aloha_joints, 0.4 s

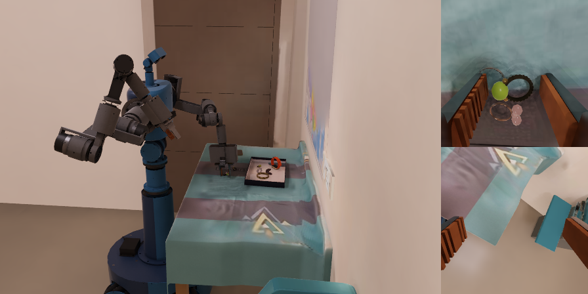R joints 74 -2 -113 106 126 -9, 217 -487 382, 57 0 -82, 48 -81 33, 68. L joints 10 107 -61 -75 86 18, 356 28 15, 10 0 -100, -99 11 -10, 35. Camera 517 -1776 818, -10 93 -34, 99 10 0
[0.174, 1.860, -1.061, -1.309, 1.505, 0.319, 0.52, 1.286, -0.040, -1.980, 1.857, 2.197, -0.163, 1.00]

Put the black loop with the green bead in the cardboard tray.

[0.174, 1.859, -1.061, -1.312, 1.504, 0.317, 0.44, 1.286, -0.040, -1.980, 1.857, 2.197, -0.163, 1.00]
